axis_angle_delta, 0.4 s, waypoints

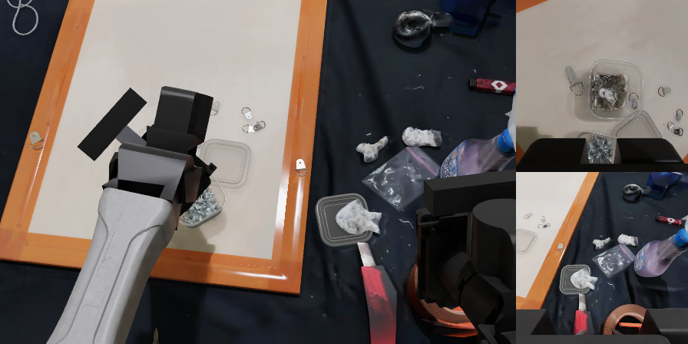R 410 -194 163, 71 6 -70, 9 -100 1, 28. L 551 94 68, 48 17 -86, 69 -68 25, 2. Camera 217 13 836, 42 -2 -91, -4 -100 0

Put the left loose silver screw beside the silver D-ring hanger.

right position: 0.0 0.0 0.0; gripper: 2.8
left position: 0.3 -4.3 4.1; rotation: 0.34 -0.44 -0.83 18.1; gripper: 0.0
